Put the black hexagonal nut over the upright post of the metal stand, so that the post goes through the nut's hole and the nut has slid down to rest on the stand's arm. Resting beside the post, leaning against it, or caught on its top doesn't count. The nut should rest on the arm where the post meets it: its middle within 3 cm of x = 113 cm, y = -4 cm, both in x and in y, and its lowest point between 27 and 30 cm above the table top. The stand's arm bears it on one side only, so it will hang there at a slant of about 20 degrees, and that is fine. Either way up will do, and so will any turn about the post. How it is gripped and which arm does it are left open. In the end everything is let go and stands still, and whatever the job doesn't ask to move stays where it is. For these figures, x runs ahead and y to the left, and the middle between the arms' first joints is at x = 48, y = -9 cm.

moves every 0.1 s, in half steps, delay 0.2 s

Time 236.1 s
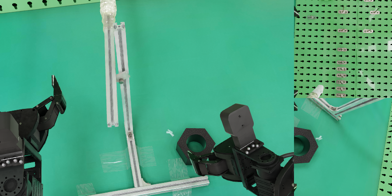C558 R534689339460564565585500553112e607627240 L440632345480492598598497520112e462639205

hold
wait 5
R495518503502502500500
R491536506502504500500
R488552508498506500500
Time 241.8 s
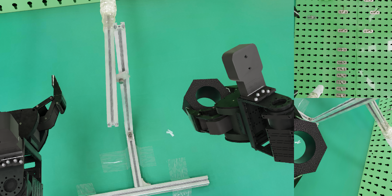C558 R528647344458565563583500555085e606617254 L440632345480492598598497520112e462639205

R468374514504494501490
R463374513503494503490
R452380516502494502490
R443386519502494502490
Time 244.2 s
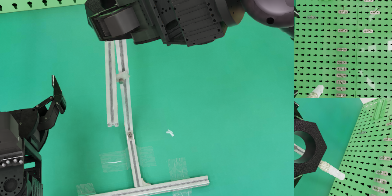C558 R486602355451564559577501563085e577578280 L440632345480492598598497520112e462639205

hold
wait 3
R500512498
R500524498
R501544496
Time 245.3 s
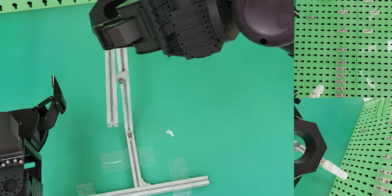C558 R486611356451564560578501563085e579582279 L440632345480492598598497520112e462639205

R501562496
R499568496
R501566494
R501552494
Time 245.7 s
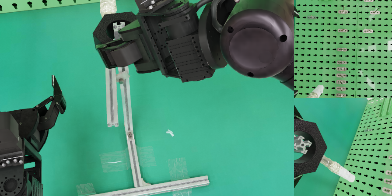C558 R486624356451564560578500563085e580586278 L440632345480492598598497520112e462639205

R500542498
R501536496
R501528496
R500512498498498500527e503494503
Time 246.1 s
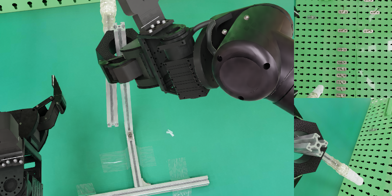C558 R487633356452564560578500563085e581590277 L440632345480492598598497520112e462639205

R500506498498498500527e503492503
R502498502500500500525
R500500500500500500510
hold
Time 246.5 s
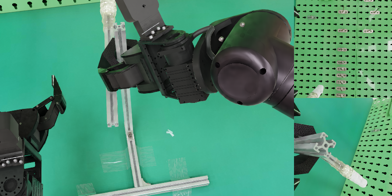C558 R487634355451564559577501564110e581590277 L440632345480492598598497520112e462639205

hold
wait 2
R509488488
R520476476
R533454460
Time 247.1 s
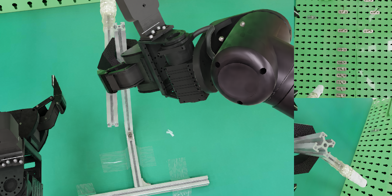C558 R487633355451565559577500564112e583590277 L440632345480492598598497520112e462639205

R546442448
R549434443
R551436443
R529462467
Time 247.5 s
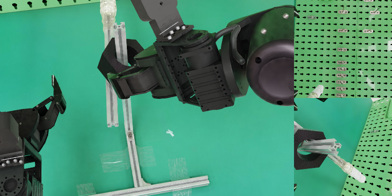C558 R495623345451565559577501563112e592590276 L440632345480492598598497520112e462639205

R510486492
hold
hold
hold
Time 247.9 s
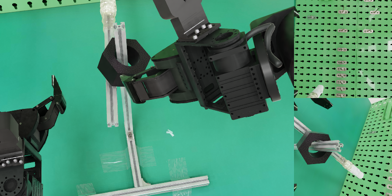C558 R499618341451565559577501564112e597590276 L440632345480492598598497520112e462639205

hold
hold
hold
hold
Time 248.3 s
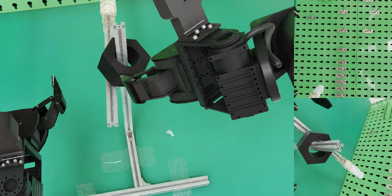C558 R499618341451565559577501564112e597590276 L440632345480492598598497520112e462639205

hold
hold
hold
hold
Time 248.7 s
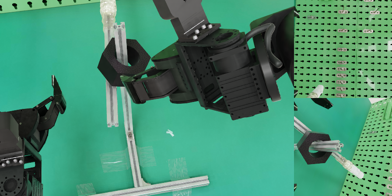C558 R499618341451565559577501564112e597590276 L440632345480492598598497520112e462639205

hold
hold
hold
hold
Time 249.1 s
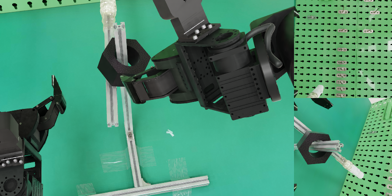C558 R499618341451565559577501564112e597590276 L440632345480492598598497520112e462639205

done
